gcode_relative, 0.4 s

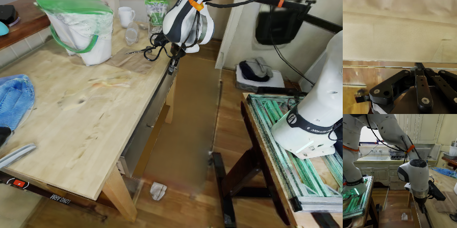R 478 -341 -45, 22 -4 -97, -24 -97 -1, 0. Camera 498 367 448, -4 -66 -75, -100 -1 6

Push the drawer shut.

G91 G1 X0.0 Y-0.2 Z-0.6 A0.1 B-0.1 C0.0 S0.0
